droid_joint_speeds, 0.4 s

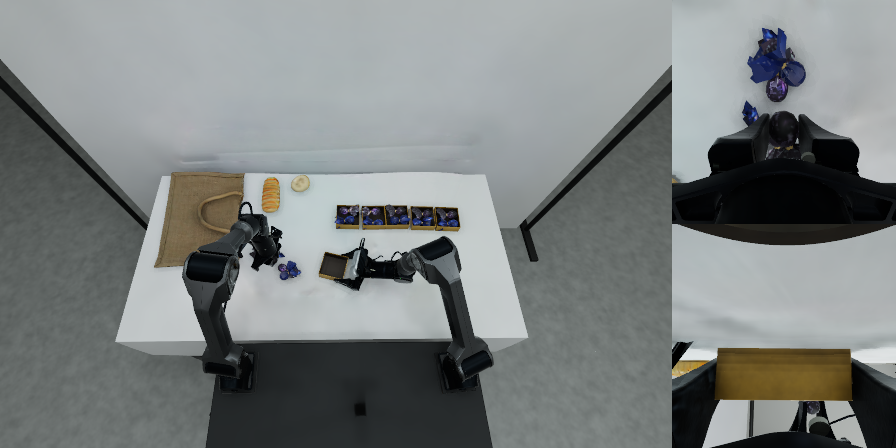R joints 19 141 -56 -57 -55 9, 325 10 20, 23 85 -48, -97 25 -1, 85. L joints -9 114 -67 -4 50 -69, 333 237 86, -4 -7 -100, -89 46 0, 27. Camera -116 29 1141, 48 0 -88, 0 -100 0

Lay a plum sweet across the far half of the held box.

[0.00, 0.00, 0.00, 0.00, 0.01, 0.00, 0.17, 0.00, 0.00, 0.00, 0.00, 0.00, -0.01, 0.79]
